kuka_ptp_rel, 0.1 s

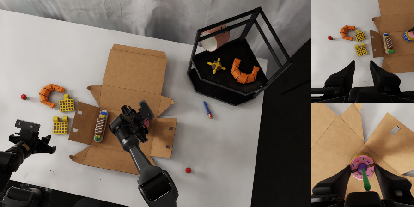R joints 47 122 -93 -23 63 99, 370 -48 51, 28 -20 -94, -70 -71 -6, 66. L joints -1 52 -35 -5 46 6, 223 281 162, 50 -3 -86, -7 -100 0, 43. Camera 122 -165 1272, 27 6 -96, 21 -98 0

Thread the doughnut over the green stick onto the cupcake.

R: PTP_REL {A1 -0.05, A2 -0.14, A3 -0.13, A4 0.02, A5 0.23, A6 -0.12}
R: GRIP(31.0)
L: GRIP(42.7)
